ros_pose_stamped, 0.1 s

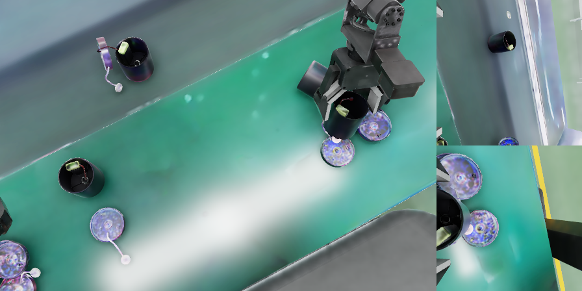R 265 -271 57, -48 21 -85, 25 96 9, 84. L 364 344 167, 80 -17 -57, -23 -97 -3, 107. Camera 153 33 786, 21 -9 -97, -42 -91 0
right_pose: {position: {x: 0.2651, y: -0.2713, z: 0.0566}, orientation: {x: -0.109, y: -0.956, z: -0.079, w: 0.261}}
right_gripper: {position: 0.0843}
left_pose: {position: {x: 0.3645, y: 0.3442, z: 0.1672}, orientation: {x: 0.879, y: -0.108, z: 0.462, w: 0.039}}
left_gripper: {position: 0.1066}

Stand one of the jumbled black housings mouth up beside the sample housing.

right_pose: {position: {x: 0.2630, y: -0.2704, z: 0.0535}, orientation: {x: -0.109, y: -0.956, z: -0.080, w: 0.261}}
right_gripper: {position: 0.0470}
